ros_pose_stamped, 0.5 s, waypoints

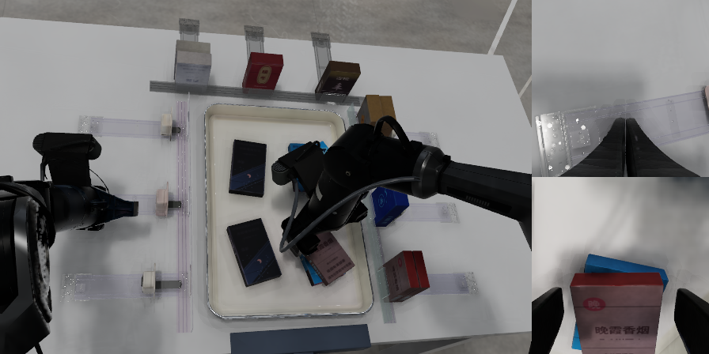R 247 -48 36, -10 -6 -99, 51 -86 0, 73. L 304 265 17, 42 -31 -85, -16 -95 26, 0. Camera -8 199 719, 45 -23 -87, -9 -97 21
right_pose: {position: {x: 0.2473, y: -0.0485, z: 0.0358}, orientation: {x: 0.963, y: 0.264, z: -0.055, w: 0.017}}
right_gripper: {position: 0.0730}
left_pose: {position: {x: 0.3042, y: 0.2654, z: 0.0172}, orientation: {x: 0.961, y: -0.050, z: 0.227, w: 0.147}}
left_gripper: {position: 0.0000}

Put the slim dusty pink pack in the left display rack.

right_pose: {position: {x: 0.2464, y: -0.0492, z: 0.0322}, orientation: {x: 0.963, y: 0.264, z: -0.051, w: 0.015}}
right_gripper: {position: 0.0578}
left_pose: {position: {x: 0.3041, y: 0.2654, z: 0.0172}, orientation: {x: 0.961, y: -0.051, z: 0.227, w: 0.147}}
